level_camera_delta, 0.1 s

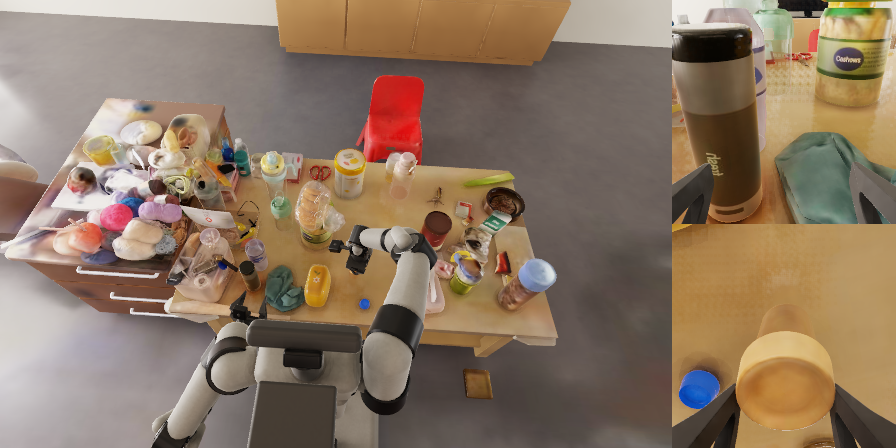R 105 1158 590, -1 100 0, 37 0 93, 48. L -253 1174 480, 22 -1 97, 97 0 -22, 72. Camera 1263, 2 83 56, 100 -2 0

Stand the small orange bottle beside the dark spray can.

R500483499499501500455 L500500500500500500499
